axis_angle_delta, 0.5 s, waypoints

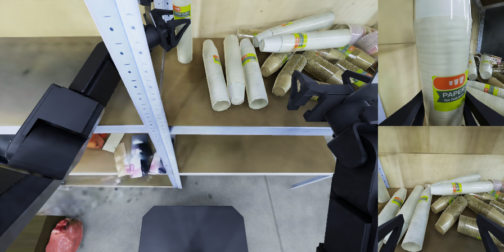R 471 -242 162, 100 0 -9, 0 -100 1, 99. L 718 45 143, 57 -81 14, -81 -58 -1, 45. Base. Camera 217 23 406, 49 0 -87, 0 -100 0

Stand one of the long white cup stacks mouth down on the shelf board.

right position: 0.0 0.0 -0.1; rotation: 0.01 1.00 -0.01 0.4; gripper: 6.8
left position: 0.0 0.0 -0.1; rotation: 0.31 0.94 0.13 0.4; gripper: 6.8
base: 0.0 0.0 0.0
